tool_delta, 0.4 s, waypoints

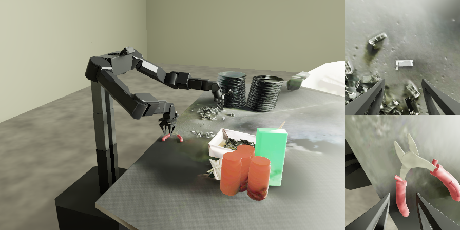R -28 755 1741, 1 100 -1, 82 -1 -57, 44. L 354 702 2079, 33 94 -6, -17 0 -98, 63. Camera 787, 0 34 94, 100 0 0

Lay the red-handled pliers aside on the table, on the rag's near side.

R502496514500501499501 L500500500500500500501
